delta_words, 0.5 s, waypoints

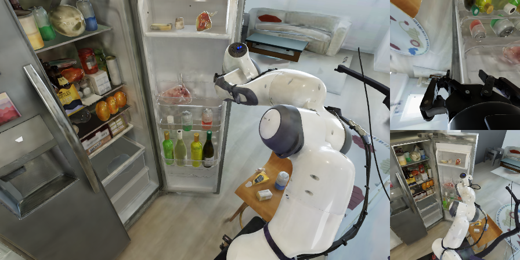R 173 542 987, 6 76 64, -100 0 10, 87. Camera 1756, 0 66 75, 100 0 0

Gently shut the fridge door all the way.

R right 2 down 1 near 3 tipaway 0 close 40
